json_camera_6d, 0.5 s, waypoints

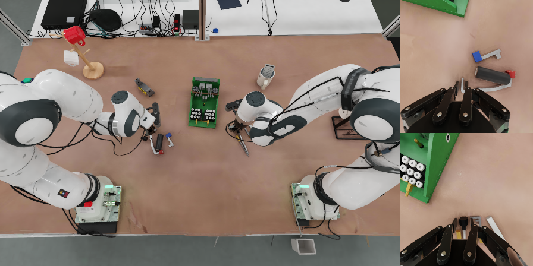R 204 -21 1108, -2 30 95, 93 -34 12, 39. L -258 -18 1115, 16 36 92, 17 91 -38, 20. Camera 1054, -1 -35 -94
{"right": {"position": [0.204, -0.021, 1.108], "rotation": [-0.357, -0.894, 0.272, 0.934, -0.336, 0.122], "gripper": 0.039}, "left": {"position": [-0.258, -0.018, 1.115], "rotation": [0.973, -0.214, -0.083, 0.168, 0.910, -0.380], "gripper": 0.020}}

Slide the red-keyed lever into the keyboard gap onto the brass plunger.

{"right": {"position": [0.205, -0.022, 1.106], "rotation": [-0.357, -0.895, 0.267, 0.934, -0.339, 0.115], "gripper": 0.000}, "left": {"position": [-0.259, -0.019, 1.114], "rotation": [0.973, -0.216, -0.085, 0.168, 0.907, -0.387], "gripper": 0.000}}
